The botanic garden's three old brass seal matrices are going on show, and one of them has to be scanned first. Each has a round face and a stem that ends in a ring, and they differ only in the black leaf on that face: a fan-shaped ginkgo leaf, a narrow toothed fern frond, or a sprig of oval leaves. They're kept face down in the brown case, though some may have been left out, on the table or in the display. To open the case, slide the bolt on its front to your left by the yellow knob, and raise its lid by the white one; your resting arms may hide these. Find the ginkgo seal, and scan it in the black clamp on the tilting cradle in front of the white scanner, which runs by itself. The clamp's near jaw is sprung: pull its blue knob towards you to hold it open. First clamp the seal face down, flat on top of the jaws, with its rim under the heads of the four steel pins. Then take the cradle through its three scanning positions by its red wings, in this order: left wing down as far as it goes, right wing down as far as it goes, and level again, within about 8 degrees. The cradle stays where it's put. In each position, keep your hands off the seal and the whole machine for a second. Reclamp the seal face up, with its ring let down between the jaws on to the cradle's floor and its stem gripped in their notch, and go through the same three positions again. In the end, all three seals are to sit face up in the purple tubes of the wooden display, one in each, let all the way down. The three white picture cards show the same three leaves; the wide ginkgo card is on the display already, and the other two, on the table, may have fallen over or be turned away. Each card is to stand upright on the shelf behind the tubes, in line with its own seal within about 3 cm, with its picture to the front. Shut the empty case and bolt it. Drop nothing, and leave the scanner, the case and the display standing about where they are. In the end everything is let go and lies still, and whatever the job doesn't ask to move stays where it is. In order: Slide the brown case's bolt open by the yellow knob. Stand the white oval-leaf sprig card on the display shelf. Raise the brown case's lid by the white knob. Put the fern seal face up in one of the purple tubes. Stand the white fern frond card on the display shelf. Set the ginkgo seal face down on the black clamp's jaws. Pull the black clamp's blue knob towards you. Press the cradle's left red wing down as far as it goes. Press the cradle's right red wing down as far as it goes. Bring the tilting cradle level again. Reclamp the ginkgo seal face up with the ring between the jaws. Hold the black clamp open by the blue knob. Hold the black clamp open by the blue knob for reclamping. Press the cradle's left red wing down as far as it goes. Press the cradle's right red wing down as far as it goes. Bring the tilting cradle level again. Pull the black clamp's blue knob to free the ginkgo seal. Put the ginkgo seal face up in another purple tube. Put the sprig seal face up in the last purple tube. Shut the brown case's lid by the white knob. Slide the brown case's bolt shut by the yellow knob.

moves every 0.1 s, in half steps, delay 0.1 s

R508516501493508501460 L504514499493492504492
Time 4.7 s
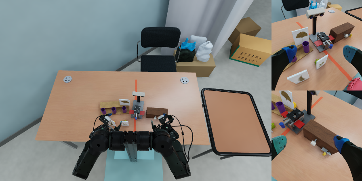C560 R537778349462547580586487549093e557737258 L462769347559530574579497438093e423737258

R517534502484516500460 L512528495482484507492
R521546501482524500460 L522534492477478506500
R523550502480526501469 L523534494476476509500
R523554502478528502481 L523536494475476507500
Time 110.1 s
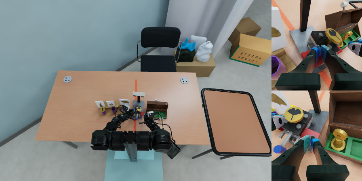C560 R513807367462543582592524530000e553753287 L493804376565541564575476439000e438758301

L481530492497500505500
L481528492497500505500
L481530492495500507500
L485522494497500505500
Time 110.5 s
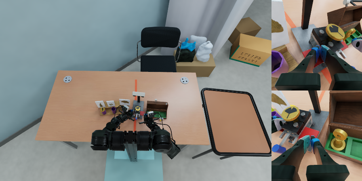C560 R513807367462543582592524530000e553753287 L491807376565541564575476439000e438758302

L489518496497500505500
L491516495498500507500
L491514495498500507500
L491514495497500505500
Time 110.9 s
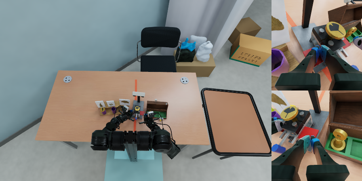C560 R513807367462543582592524530000e553753287 L491807376565541564575476438000e438758302

L491514495497500505500
L491512495
L492510496
L495508497
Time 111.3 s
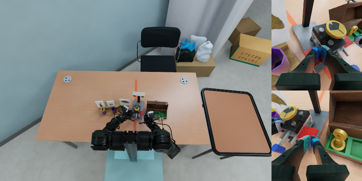C560 R513807367462543582592524530000e553753287 L491808376565542564576477439000e438758302

L497506497
hold
hold
hold
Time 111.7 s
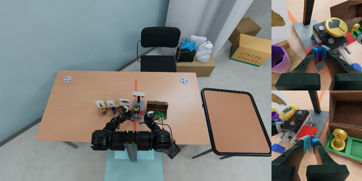C560 R513807367462543582592524530000e553753287 L490809376564544563576477439000e438757302

hold
R494486502 L497488497
R487474503 L495478494
R470464514 L491458492
R462466520 L492442494503500495500
R469490523 L497444503508498494500
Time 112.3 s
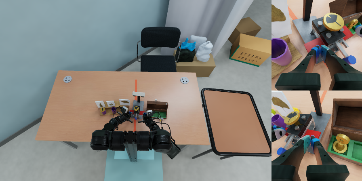C560 R511804368463544582593524529000e553753287 L487807372563548561576478439000e435757299

R477508519 L502458506508498494500
R492526509 L504470505505500493500
R494522505 L504474507503500495500
R492514506 L504476507503498495500
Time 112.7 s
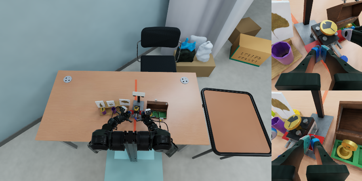C560 R508805371463544582593524529000e550755289 L486803371563547561576478439000e432756296

R494512502 L506478508506498495500
R497512500 L505482509506498495500
R500514497 L505482509503500495500
R502518493 L505482509503500495500
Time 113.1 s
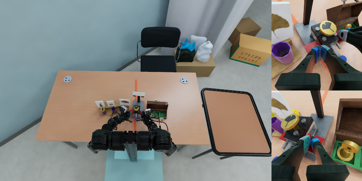C560 R508807373463542583592524529000e549755291 L486802371563547562576478439000e431756296

R501516492 L505482512506500495500
R498514491 L505486509505500496500
R498510494 L504492505
R498510494 L504494505
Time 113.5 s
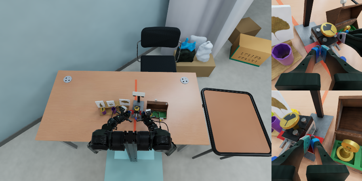C560 R509808373462541583592524530000e548755291 L487801371564545562576477439000e431756296

R498508494 L503496503
R498508494
R496506495
R499506496
R499506496
R499504496
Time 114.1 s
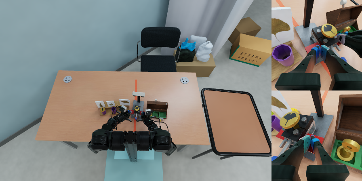C560 R509808372462542583592524530000e548755291 L487800372564545563576478439000e431756296

hold
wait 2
R502486493 L504494499501500504540
R504470486 L507490499502502509540
R504454471509498498536 L510488497502502512540
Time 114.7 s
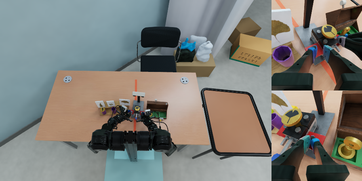C560 R508808370462545581592524530000e549755290 L487799372563545563576479438021e431756296

R500442462522496498536 L512492495501502514533
R485470450530494496526 L515488493503504513520
R477498449532492495507 L515488493503504513508
R482512463519496498500 L512492495502502509500
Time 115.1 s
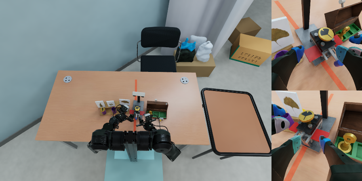C560 R507803362460535585592516537035e553753283 L489797372560550563577488437063e431756296

R488508473516498497500 L509494495501502507500
R489500480520496496500 L507496496501502507500
R485506476519496498500 L509494498501502504500
R490504482516498497500 L506496498499502506500
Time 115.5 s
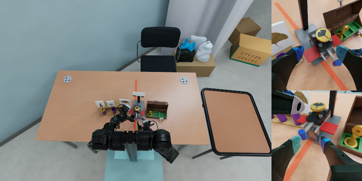C560 R504806355458527587591508542035e550754280 L490796371558553562576492436064e431756296

R493500488513498500500 L506498498
R495496491511498501500 L507496499
R495496494510500500500 L506498498501500504500
R495496494510500500500 L506496498
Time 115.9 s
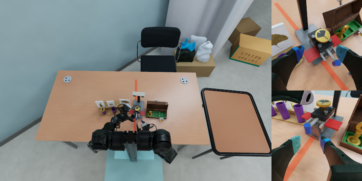C560 R502808351456523587590504544035e547754280 L491795371557554562576495435064e431756296

R492494494511498501500 L509496498500502503500
R494496492513498500500 L506498498501502504500
R497492500508500501500 L506498498
R499490506506502501500 L506500498
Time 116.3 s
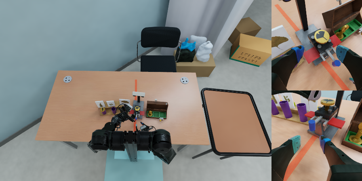C560 R501809348455520587589501545035e546755280 L492794371556555562575497434064e431756297

R502486509507502502500 L503502497
R501486507505502503500
R499488508505500503500
R499488508505500503500
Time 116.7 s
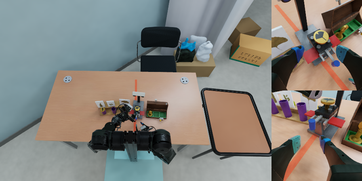C560 R501809348456520588589501545035e546755280 L492794371556555562575497434064e432756297

R501490507
R501492504
R501494504
R501498504
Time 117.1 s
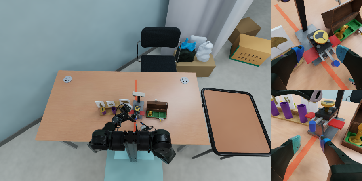C560 R501808349456518588589501545035e546755280 L492794371556555562575497434064e432756297

hold
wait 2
R495500512 L512506508502498506500
R489500525 L525512518505498512500
R483500532 L531514521504500507500
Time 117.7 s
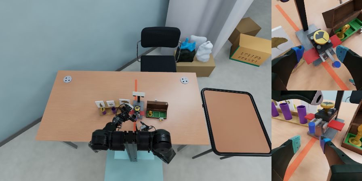C560 R500808350456517588589501545035e545755281 L493795372554556563576501435064e433757298

R484504528 L522516523
R488506523 L514516520503500503500
R488506517 L511512517
R493504511 L509506511
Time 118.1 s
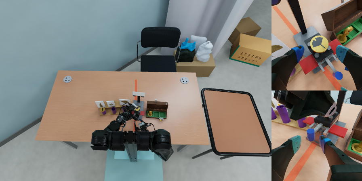C560 R498808356456517588590501544035e542757284 L498798375552557564576504435064e438758302

R494502508 L506506511
R494504508 L507506512
R490504510 L507508512
R492504509 L507506512
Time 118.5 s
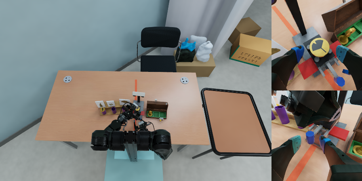C560 R497808358456517588590501544035e541757286 L499800377552557564576504435064e440758303

R492504509 L507506512
R495504504500500500464 L504502507500500500460
R496502501500500500464 L503500503500500500460
R499504498499500498479 L501498502500502500460
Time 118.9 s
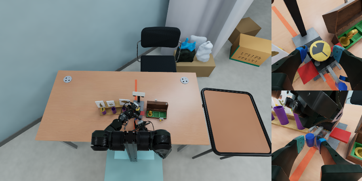C560 R496809359456517588590501544020e540758287 L500801379551557564576504435045e442758305

R499502498499498498483 L501498502500502500461
R496500498500498500483 L501498502502502499461
R499502498500498500483 L501498502502500499461
hold
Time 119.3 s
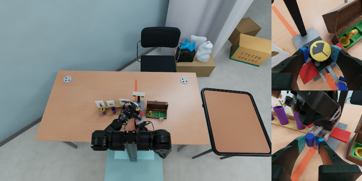C560 R496809359456516588590501544018e540758287 L500801379551557564576504435039e442758305

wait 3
R497500487
R496500473
R492500462
R490502456
R493502469 L499498496500506500490
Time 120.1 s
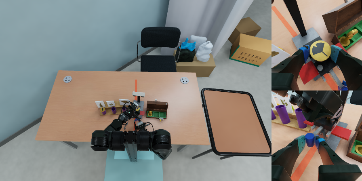C560 R496809356457517589590500544017e540758286 L500801379551557564576504435039e442758305

R495502481 L500496490500512500490
R495502488 L501494486500514500490
R495502488 L497492490503510500490
R495502488 L496492495502506499490
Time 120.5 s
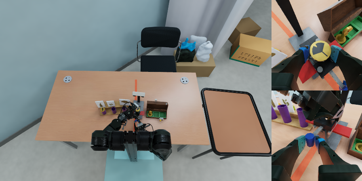C560 R495809355457516589590500544017e540757284 L501801377556558559571504429039e440758305

R497502490 L497494500
R496500493 L497474503
R496500495 L498456504
L501434504
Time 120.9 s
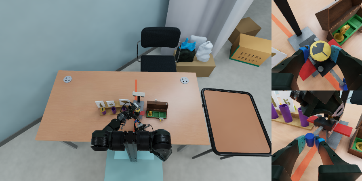C560 R495809354456516589590500544017e540757284 L501799376557559557569504427039e439757305

L498426504
L480430511503496497490
L463442515503492497490
L438468522502488499490
